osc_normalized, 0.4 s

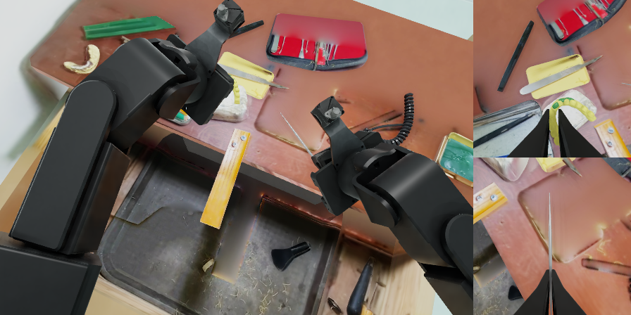R 500 -59 18, 43 31 -85, 58 -82 0, 2. L 610 94 57, 43 -36 -83, -69 -73 -5, 9. Camera 357 66 525, 28 -1 -96, 0 -100 1

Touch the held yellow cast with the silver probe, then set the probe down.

[0.007, 0.007, 0.009, 0.002, -0.001, 0.008, 1.00, -0.001, 0.002, -0.004, 0.000, 0.000, 0.000, 1.00]
